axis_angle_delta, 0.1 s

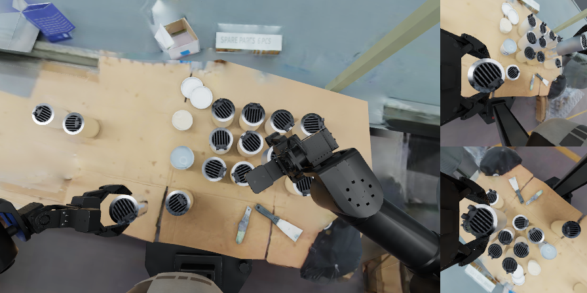R 394 -256 253, 0 0 -100, 83 56 0, 82. L 232 170 199, -1 -56 -83, -100 0 1, 82. Camera 341 -89 980, 11 0 -99, 4 -100 0

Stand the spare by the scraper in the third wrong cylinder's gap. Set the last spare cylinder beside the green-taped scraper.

right position: 2.9 -2.8 -2.3; rotation: -0.08 -0.21 -0.97 1.3; gripper: 6.2
left position: -0.3 -7.6 1.6; rotation: -0.54 -0.18 -0.82 2.6; gripper: 6.3
